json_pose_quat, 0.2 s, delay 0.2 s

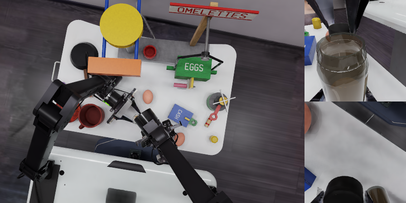R 200 -94 81, 1 0 -100, -53 85 0, 39. L 236 -6 44, -50 -85 -16, -86 51 0, 38. Camera 262 -67 999, 5 1 -100, 16 -99 0
{"right": {"position": [0.200, -0.094, 0.081], "rotation": [0.003, -0.275, 0.961, 0.000], "gripper": 0.039}, "left": {"position": [0.236, -0.006, 0.044], "rotation": [0.561, 0.379, -0.662, 0.322], "gripper": 0.038}}

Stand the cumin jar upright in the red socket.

{"right": {"position": [0.212, -0.062, 0.118], "rotation": [0.001, -0.292, 0.956, -0.004], "gripper": 0.000}, "left": {"gripper": 0.000}}
